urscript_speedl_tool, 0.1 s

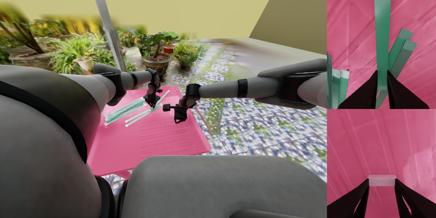R 92 482 362, -17 98 2, 10 0 99, 43. L -75 484 487, 0 100 1, 86 0 -52, 16. Base. Camera 500, 1 73 69, 100 -1 0

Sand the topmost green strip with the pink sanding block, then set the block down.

speedl(in_tool([0.000, 0.000, 0.000, 0.00, 0.00, 0.00]), a=5) # right
rq_move(255) # right
speedl(in_tool([-0.002, -0.003, -0.001, 0.00, 0.00, 0.00]), a=5) # left
rq_move(255) # left
set_base([0.000, 0.000, 0.00])
